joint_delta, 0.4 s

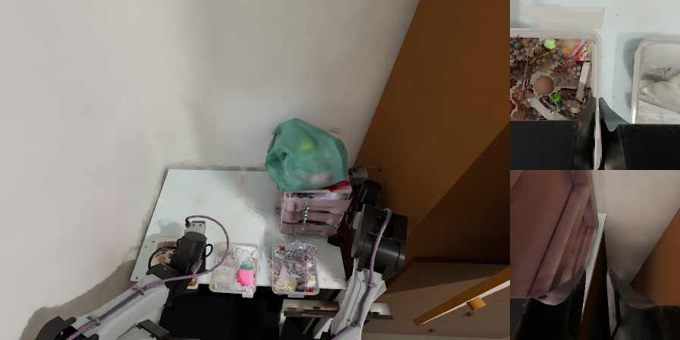R joints -20 126 68 40 -32 -3, 552 -334 57, 94 22 -26, 20 -97 -12, 24. L joints -25 63 23 -9 -17 -19, 252 156 41, 69 0 -72, 0 -100 1, 3. Camera -92 -40 868, 67 3 -74, 4 -100 -1

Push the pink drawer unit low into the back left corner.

R500500500500500500501 L490503487516488498497
